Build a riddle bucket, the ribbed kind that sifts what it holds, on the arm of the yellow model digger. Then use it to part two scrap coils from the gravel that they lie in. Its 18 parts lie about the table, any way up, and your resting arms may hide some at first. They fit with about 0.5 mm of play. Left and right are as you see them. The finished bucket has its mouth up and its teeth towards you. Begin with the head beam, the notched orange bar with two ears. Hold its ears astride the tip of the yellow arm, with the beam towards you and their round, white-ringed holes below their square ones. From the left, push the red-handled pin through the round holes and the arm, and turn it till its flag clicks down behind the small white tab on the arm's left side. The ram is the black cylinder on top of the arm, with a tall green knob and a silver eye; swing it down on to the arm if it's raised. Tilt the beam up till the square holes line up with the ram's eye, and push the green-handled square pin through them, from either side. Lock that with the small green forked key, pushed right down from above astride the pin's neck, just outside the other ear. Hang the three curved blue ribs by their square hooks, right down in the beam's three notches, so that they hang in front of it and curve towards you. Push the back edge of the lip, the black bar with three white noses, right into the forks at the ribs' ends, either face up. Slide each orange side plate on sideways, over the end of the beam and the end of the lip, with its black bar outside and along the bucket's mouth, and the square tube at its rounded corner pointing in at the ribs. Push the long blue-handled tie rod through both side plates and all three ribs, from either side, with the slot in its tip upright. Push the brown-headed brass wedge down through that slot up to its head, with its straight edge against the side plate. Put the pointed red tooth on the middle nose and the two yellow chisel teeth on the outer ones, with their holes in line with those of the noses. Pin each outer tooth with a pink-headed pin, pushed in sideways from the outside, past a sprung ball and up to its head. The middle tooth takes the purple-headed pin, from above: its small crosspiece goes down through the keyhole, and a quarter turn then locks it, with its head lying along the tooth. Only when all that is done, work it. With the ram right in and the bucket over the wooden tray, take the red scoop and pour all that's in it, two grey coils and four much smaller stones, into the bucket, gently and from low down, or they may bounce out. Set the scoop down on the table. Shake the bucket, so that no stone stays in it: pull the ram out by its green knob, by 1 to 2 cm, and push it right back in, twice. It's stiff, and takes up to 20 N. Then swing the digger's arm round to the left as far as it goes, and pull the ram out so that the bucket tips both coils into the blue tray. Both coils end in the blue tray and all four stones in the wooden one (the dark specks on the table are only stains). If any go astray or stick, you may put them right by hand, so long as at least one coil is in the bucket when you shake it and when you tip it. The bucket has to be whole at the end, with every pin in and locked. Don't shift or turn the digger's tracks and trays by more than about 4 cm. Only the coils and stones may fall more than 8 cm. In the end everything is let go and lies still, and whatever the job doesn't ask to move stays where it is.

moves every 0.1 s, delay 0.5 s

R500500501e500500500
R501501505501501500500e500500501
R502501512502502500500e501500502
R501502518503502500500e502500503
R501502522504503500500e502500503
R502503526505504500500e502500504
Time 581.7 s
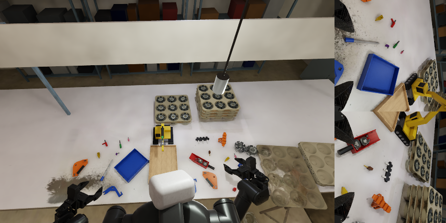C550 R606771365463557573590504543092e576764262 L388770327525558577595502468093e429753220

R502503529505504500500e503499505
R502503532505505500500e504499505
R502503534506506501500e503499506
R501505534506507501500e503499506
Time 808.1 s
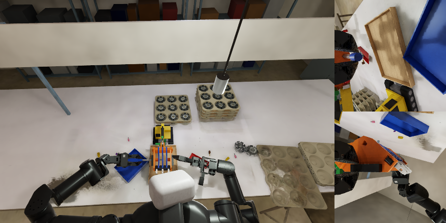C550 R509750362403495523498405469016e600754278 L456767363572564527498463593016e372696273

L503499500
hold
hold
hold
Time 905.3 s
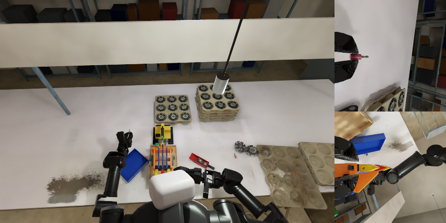C550 R510757341403511522498408538026e623733266 L422784431501538593599490504012e418756286

L537455425516521522490e496496445
L541466422514521524490e497492447
L542478421511521526490e497489451
L540489423508520527490e497486455
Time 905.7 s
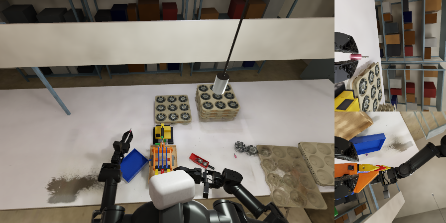C550 R510757341403511522498408538026e623733266 L431758415524508597597508476012e418761266

L536497428506518526490e497485459
L530504435504516524490e497484465
L524508444502514522490e497485470
L517509455501511519490e498487477
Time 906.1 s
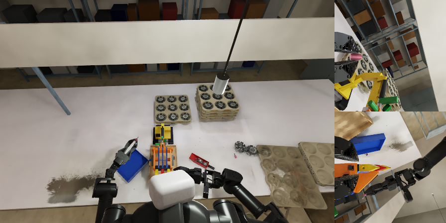C550 R510757341403511522498408538026e623733266 L449741385553501585576545453012e417759245

L511507467501508514490e499490483
L505505480500505508490e499494489
L501502492500501503490e500497495
hold
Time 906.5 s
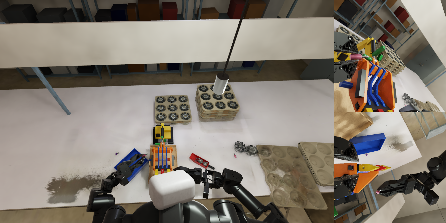C550 R510757341403511522498408538026e623733266 L464741357570518569540570441012e416754230

hold
hold
hold
L501509497498502503490e504502501
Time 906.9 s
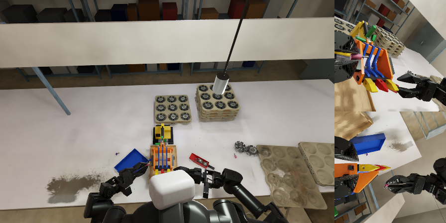C550 R510757341403511522498408538026e623733266 L469744346573530561521576438012e416750224

L504530489495505511490e513508503
L506544484493507516490e520512504
L506535487493505512490e518510503
L504515495497502505490e509505502
L502502499
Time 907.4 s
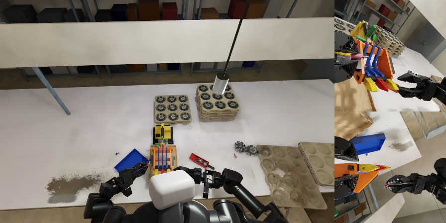C550 R510757341403511522498408538026e623733266 L469744345573531561520576438012e416750224

hold
hold
hold
L502499500
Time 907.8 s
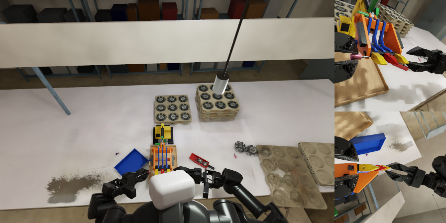C550 R510757341403511522498408538026e623733266 L470758340569549552502572430012e422753225

L504499500
L504500500
L504500501e489495499
L504500501e487494499
L504501498
L504501498499500500490
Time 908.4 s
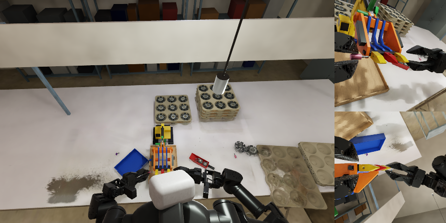C550 R510757341403511522498408538026e623733266 L471759340569549552502572430012e422753225

L504501499
L505501499
L505500500e494497500
L505500500e494497500
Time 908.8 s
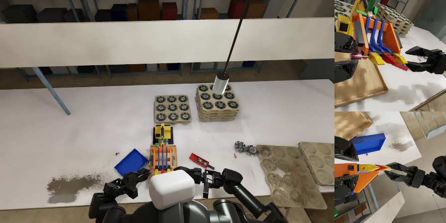C550 R510757341403511522498408538026e623733266 L472758340569549553502572430012e420752225

L503501499
L502501499
hold
hold
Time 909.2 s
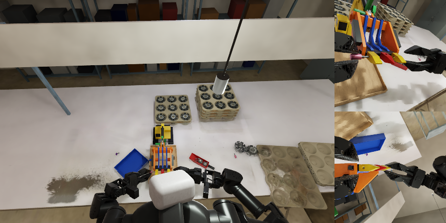C550 R510757341403511522498408538026e623733266 L474758340569549553502571430012e419752224

hold
L502500499499499500490
L504500499
L505500499498500500490
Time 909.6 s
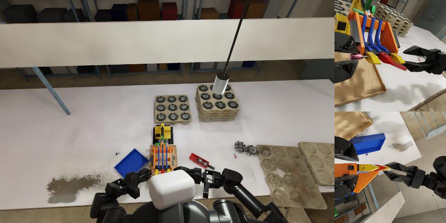C550 R510757341403511522498408538026e623733266 L475758340569549553502571430012e418752225

L505500499
L505499499499500501490
L505499499
L504499499
L504499499496500500490
L505499499493500500490
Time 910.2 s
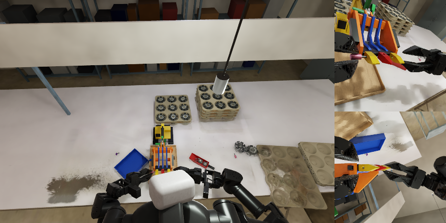C550 R510757341403511522498408538026e623733266 L476759340569550552503570429012e419752225

L506498499492500500490
L505498499496500500490
L505498499495501499490
L505499499491501499490
